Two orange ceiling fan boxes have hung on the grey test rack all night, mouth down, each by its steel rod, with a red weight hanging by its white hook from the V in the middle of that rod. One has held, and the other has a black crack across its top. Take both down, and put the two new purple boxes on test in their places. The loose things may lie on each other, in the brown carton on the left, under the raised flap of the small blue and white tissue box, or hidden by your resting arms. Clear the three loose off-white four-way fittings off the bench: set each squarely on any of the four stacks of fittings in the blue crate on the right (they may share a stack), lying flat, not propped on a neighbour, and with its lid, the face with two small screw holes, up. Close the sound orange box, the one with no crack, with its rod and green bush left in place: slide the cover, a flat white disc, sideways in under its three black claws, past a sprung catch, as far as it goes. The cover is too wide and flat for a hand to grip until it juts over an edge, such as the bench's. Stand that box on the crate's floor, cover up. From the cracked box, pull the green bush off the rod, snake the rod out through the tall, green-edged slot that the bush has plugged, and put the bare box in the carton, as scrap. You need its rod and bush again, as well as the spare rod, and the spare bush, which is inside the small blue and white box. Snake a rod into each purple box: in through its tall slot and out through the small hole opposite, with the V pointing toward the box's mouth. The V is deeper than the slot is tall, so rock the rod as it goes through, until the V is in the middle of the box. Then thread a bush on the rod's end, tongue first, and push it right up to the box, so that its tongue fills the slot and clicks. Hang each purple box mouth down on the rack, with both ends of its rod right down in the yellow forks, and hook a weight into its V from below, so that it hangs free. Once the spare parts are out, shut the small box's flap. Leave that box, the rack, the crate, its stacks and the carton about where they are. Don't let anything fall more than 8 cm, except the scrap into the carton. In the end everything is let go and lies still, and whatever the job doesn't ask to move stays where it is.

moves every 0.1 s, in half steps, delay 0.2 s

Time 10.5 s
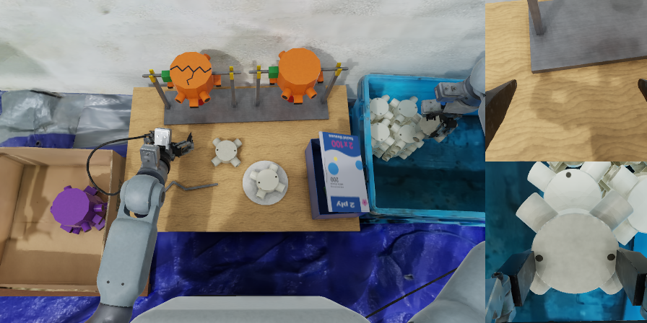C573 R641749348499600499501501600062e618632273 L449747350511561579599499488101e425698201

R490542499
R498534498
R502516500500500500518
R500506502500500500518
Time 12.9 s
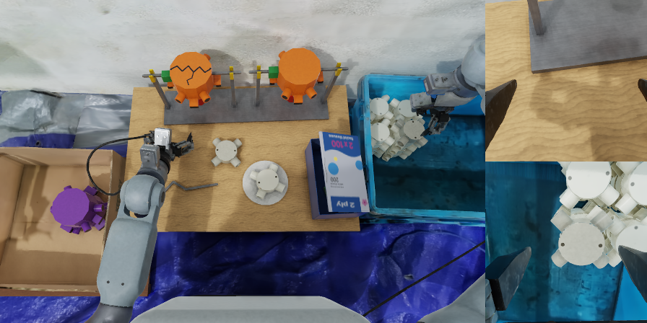C573 R626730345499600498494502600079e626619264 L449747350511561579599499488101e425698201

R401424470500480500500
R393432466502478500500
R383436463502476502500
R376450458500476502500
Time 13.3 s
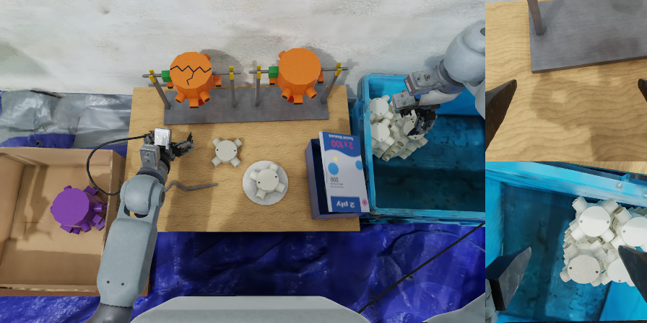C573 R607714339499600498481502598079e630612259 L449747350511561579599499488101e425698201

R378462458500476500500
R374480456500474500500
R374488458500474502500
R376504456500474500500
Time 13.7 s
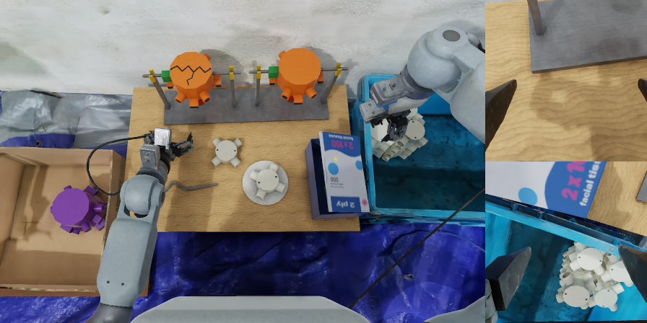C573 R583706331499600498466502594079e629608259 L449747350511561579599499488101e425698201

R376514456502474500500
R376536454500474500500
R382550453498476500500e447502564
R394560456498478500500e443508563
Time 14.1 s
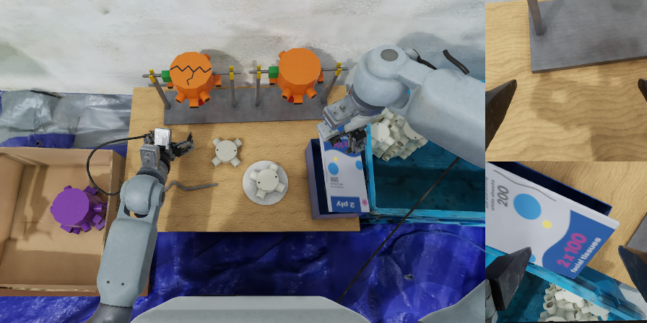C573 R561706325500600499452501588079e625608266 L449747350511561579599499488101e425698201

R410564459498480500500
R415574461498482500500
R414582459498484498500
R421580462498484498500
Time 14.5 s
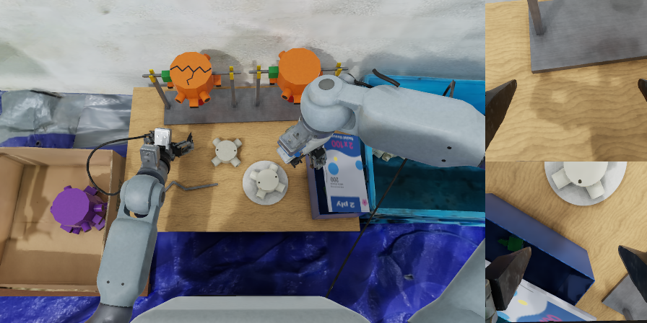C573 R539717318499600499440500580079e614610279 L449747350511561579599499488101e425698201

R427576468498486498500
R452554478498490500500
R471536484498494500500
R492518497
